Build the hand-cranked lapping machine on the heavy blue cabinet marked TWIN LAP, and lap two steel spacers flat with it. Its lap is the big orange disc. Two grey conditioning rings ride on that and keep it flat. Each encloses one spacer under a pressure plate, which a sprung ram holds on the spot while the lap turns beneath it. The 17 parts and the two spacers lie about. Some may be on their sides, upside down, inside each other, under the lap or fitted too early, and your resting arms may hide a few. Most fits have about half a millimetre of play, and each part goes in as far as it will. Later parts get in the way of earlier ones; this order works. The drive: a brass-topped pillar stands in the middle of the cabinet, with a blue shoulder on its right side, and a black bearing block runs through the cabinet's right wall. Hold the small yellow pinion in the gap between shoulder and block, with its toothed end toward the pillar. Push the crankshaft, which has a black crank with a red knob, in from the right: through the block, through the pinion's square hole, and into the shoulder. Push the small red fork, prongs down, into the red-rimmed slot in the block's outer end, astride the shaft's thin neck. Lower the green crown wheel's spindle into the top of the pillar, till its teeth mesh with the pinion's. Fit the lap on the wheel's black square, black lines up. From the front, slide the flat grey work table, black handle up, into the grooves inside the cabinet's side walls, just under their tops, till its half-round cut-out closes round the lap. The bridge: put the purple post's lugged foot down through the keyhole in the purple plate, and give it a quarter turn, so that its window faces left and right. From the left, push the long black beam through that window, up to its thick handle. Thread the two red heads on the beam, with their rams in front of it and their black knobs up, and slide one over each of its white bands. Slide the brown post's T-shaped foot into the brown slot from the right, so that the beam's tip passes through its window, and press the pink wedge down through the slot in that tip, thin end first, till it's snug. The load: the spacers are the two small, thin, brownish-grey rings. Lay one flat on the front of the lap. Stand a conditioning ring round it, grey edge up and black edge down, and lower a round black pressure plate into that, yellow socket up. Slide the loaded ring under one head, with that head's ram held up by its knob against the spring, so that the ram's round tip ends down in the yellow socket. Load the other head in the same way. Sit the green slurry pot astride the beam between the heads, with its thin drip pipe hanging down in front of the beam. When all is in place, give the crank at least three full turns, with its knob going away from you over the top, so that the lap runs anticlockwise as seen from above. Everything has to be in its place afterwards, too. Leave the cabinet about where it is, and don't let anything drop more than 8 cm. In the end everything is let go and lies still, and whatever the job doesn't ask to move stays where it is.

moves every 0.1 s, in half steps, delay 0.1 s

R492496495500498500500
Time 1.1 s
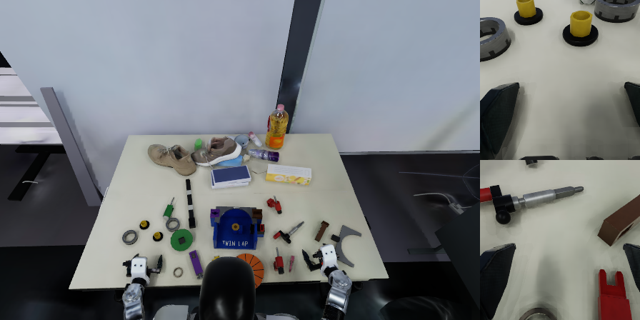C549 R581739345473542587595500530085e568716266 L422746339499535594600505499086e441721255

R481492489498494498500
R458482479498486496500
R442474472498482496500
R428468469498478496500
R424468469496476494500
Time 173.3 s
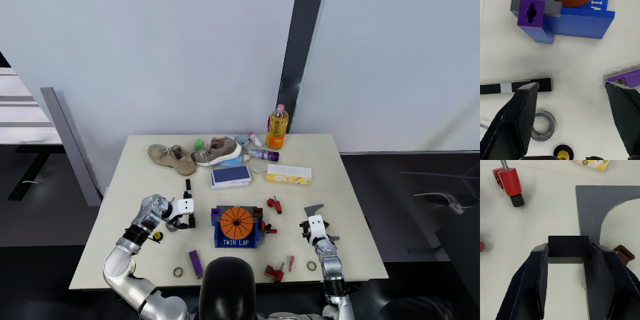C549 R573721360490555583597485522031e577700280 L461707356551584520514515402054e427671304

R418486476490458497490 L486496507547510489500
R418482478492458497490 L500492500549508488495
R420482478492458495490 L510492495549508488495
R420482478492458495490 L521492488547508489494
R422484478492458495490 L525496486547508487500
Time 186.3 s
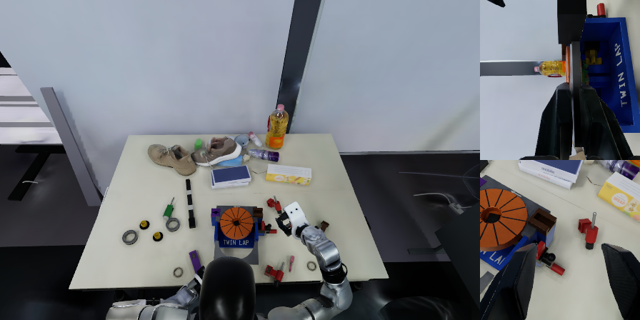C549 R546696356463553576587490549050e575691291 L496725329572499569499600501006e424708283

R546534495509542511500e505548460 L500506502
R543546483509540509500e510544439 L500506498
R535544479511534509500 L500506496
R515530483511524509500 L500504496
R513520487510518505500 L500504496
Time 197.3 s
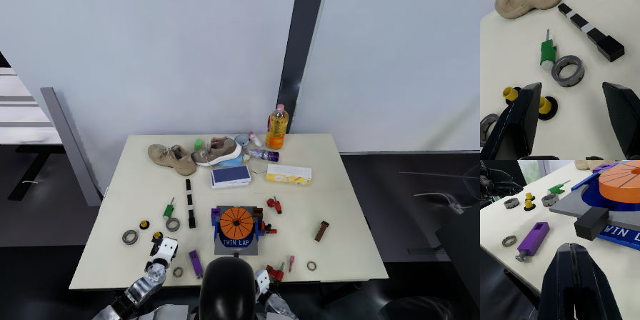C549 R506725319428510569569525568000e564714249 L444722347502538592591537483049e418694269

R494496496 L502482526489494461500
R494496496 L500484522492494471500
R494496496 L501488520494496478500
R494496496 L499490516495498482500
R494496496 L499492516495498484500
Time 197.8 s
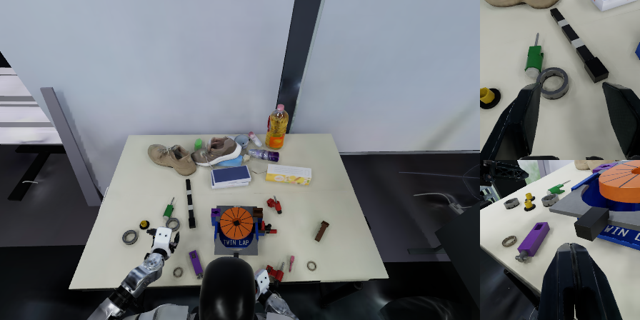C549 R506725319428510569569526568000e564714249 L446718352509542590598512485049e418694273

R494496496e508496505 L499494514495498486500
R494496496e509496507 L499492512497498490500
R494496494 L497494510497498490500
R496498496 L499492512497498490500
R496500496 L497494512497498492500
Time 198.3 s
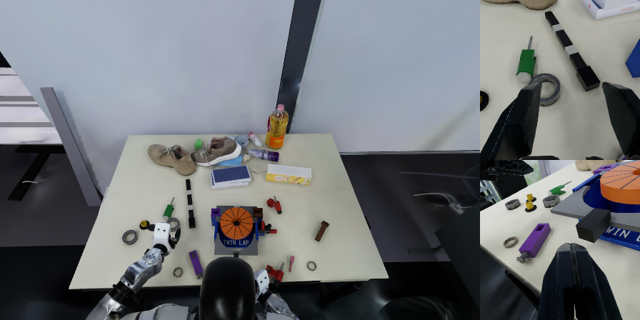C549 R505725319428510569569526568000e565713250 L447717355513543590599502485049e418694275

R496500496 L494498506
R496500496 L492500503
R498500496 L494498502
R496500496 L492498503
R498500498 L492498503
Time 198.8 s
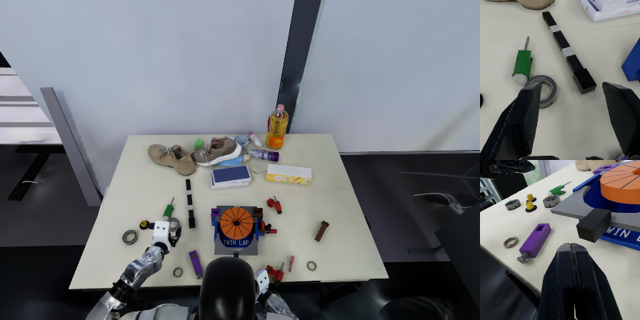C549 R505725319428510569569526568000e565713250 L447716356514543589599499485049e418694277

R496500496 L492496503
R496500496 L492496503
R496498496 L492496503
R496500496 L492496503
R496498496 L492496503
R496498496 L492496503
R496500496 L494498502
R496498496 L496500502
R496498496
R496498496
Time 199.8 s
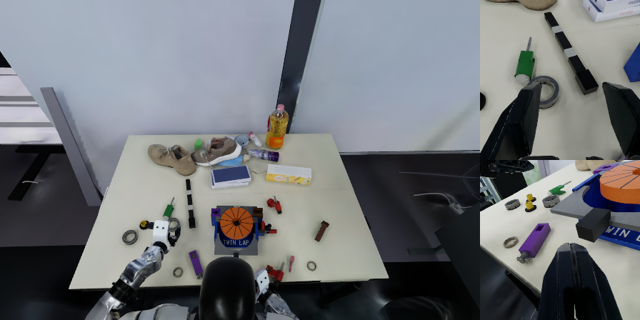C549 R505725319428510569569526568000e565713250 L447716356513543589599499485049e417694277

R496498496
R496498496
R496502502
R497504508
R495510518
R496514524
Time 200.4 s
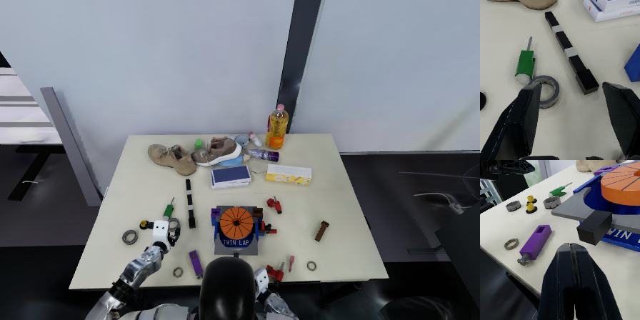C549 R505725320428509569568527568000e565714251 L446716356513543589599499486049e417694277

R494512525
R493510521
R495508518
R499506518
R505504518
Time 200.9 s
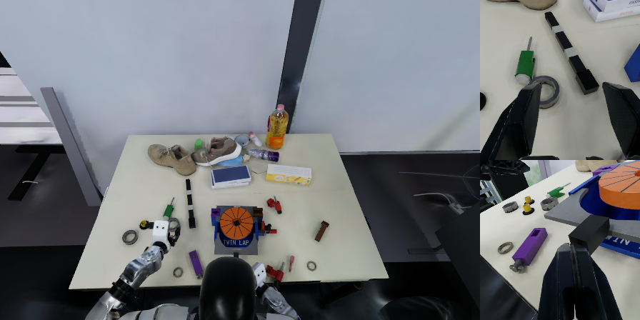C549 R503726325427509568568527569000e564717255 L446716356513543589599499486049e417694277

R509502517
R511500519
R512498521
R505498520
R501500520
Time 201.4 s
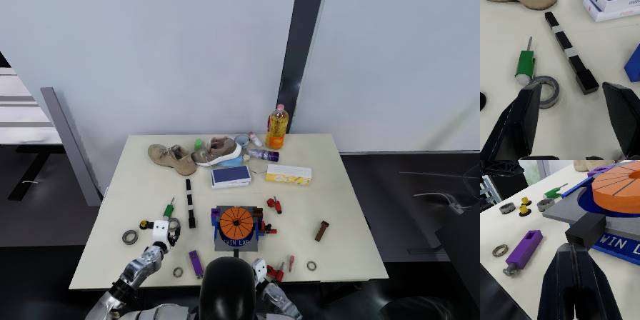C549 R504726327427509568568528568000e564718258 L446716356513543589599499486049e417694277

R497500520
R495500520
R497502518
R499502518
R505502518
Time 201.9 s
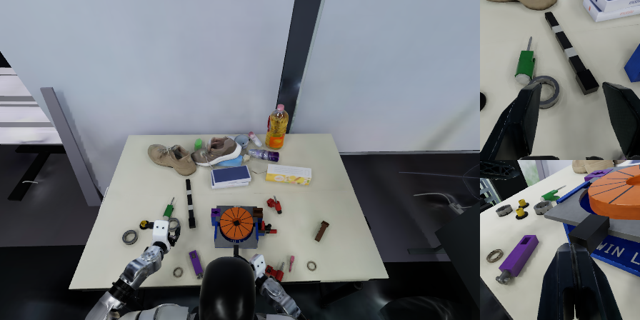C549 R503726331427509568568527568000e563719262 L446716356513543589599499486049e417694277

R507500518
R509498513
R507496516
R507496518
R503496518
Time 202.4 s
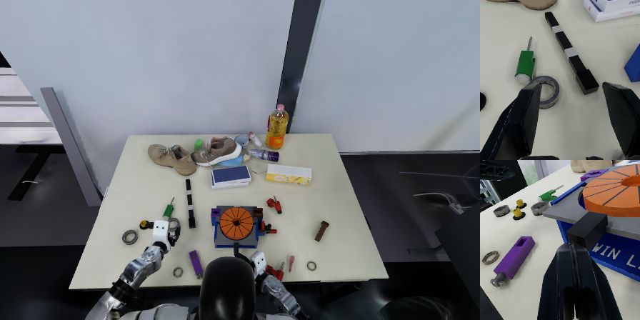C549 R504726334427510568568528568000e563720264 L446716356513543589599499486050e417694277

R501498516
R501498510
R503498508
R502498506
R502498506
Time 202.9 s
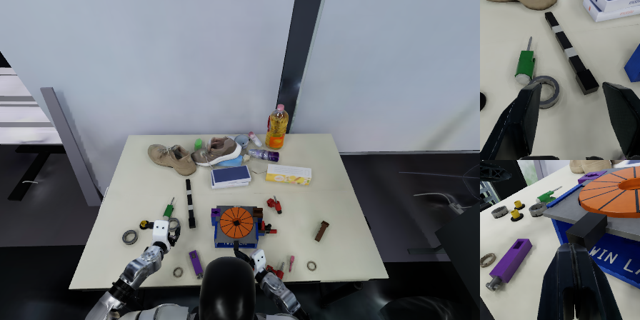C549 R504726335427510568568528568000e563720265 L446716356513543589599499486050e417694277

R502498506
R502498506
R502496504
R502496504
R502496504
R502496504
R502496504
R502496504
R502496504
R506496498 L502496502500504502500
R507496491 L502492506500508504500
R515496479 L507484512499516508500
R518496467 L509478515497522512500
R516494471 L511476517497530516500
R513492479 L513478515495536516500
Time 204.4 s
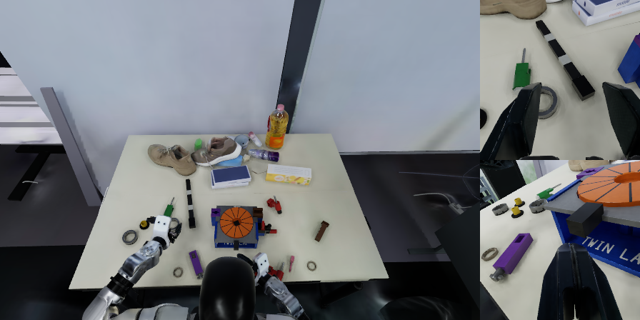C549 R506726331428511568568528568000e565718261 L449712358522544587596504474050e417689280

R516492493502504496500 L509482515495538518500
R522494500500508494500 L509484513493538521500
R541490513495516490514 L509494507493536521500
R558490522491522489506 L506500504493536521500
R572488527491528485508 L504508498493534521500
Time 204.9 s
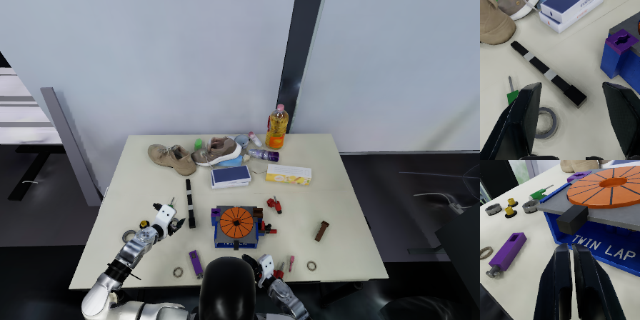C549 R512724331433514573573525563005e567715258 L453706361541549577582515446050e418681285

R578488528491530485500 L502508498495532520500
R566490523491526487505 L500508496495524516500
R568488525491526487515 L502508496497524514500
R574488527491528487515 L506510494497528514500
R568488525493526486508 L506508496499526512500
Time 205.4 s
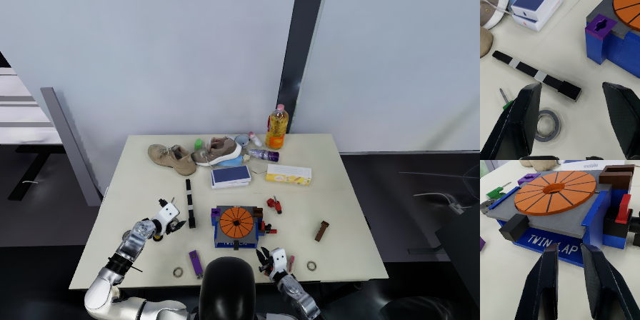C549 R527722337450525583586520546020e572709259 L455707360552557564565522427050e419680289

R572488527491528487515 L506508494499526514500
R578490528491530485515 L505510492497528514500
R572490527493528484508 L505508492499524514500
R574488527493528484510 L505512492497524514500
R580486528491530485509 L507512489499528514500
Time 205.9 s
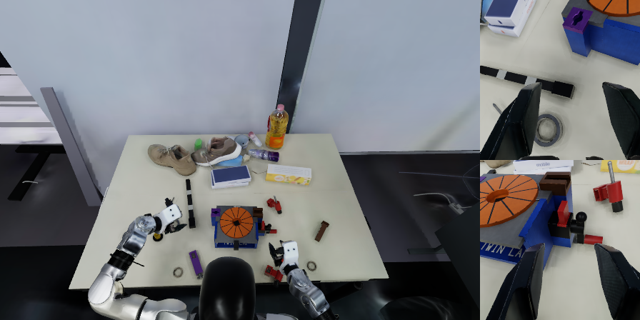C549 R541719342470534589595513528040e576703261 L457708358558563551546526415050e420681292

R574488527491528487505 L506506494501526512500
R574490525491528487500 L505510490499528514500
R576488525493528486500 L509510489497534518500
R568488521495526486500 L511512487497540520500
R553490518495520490500 L511514485497540520500
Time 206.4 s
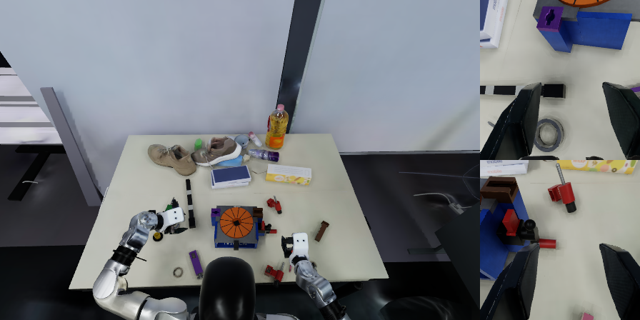C549 R554718347488542590599505511047e578699265 L459710356562569538526529408050e421682295

R533494510498512494500 L509516483497540520500
R522498504498508496500 L511514483497540520500
R514498503 L509514485499540520500
R512498503 L509514485497540520500
R512498503 L511514483497540520500
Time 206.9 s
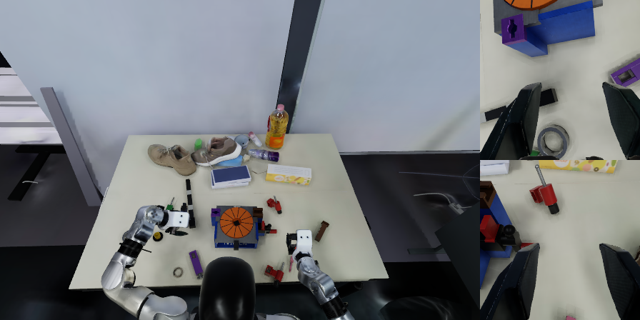C549 R559717349496544590600501504047e579697267 L462713352559579516488528405050e424684301

R512496503 L511514483497540520500
R512496503 L511516481497540520500
R510496503 L513516481497542520500e518486523
R510496503 L512520477497542520500e515482519
R512496503 L510526471495542518500
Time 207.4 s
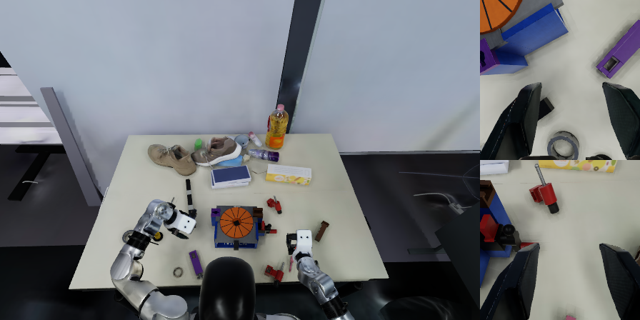C549 R559717349496544590600501504047e579697267 L464715348550587499459523412050e427685306

R510496503 L514534465493542517500
R510494503 L516534465497542516500
R512496503 L513538463497542520500
R510494503 L515540459497544520500
R510494503 L515542457497542518500
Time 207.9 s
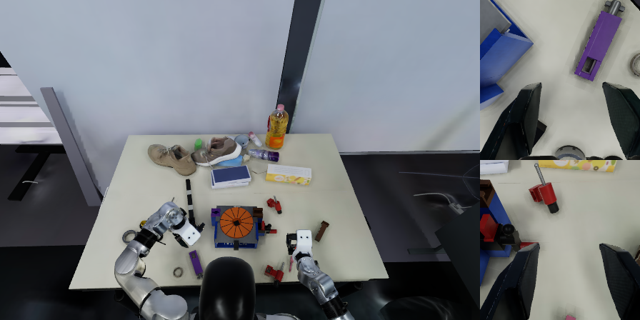C549 R559717349496544590600501503047e579697267 L466723341533593482430511430050e430684309

R512494503 L511540459499538514500
R510494503 L512534465499530512500e504488506
R510494503 L510530471499524510500e504482506
R512494503 L506526473497518508500
R512494503 L506524475496514504500
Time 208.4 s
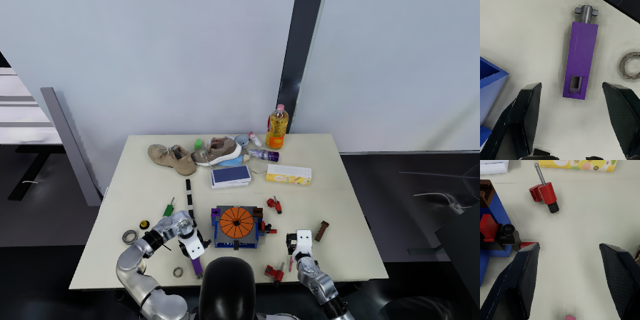C549 R559717349496544590600501503047e579697267 L468730333518595476415503448050e431683310

R510494503 L507516483500512504500
R512494503 L507514485500512504500
R512494503 L505510492498508502500e506482506
R512494503 L505510492498508502500e509480507
R512494503 L505510490498508502500
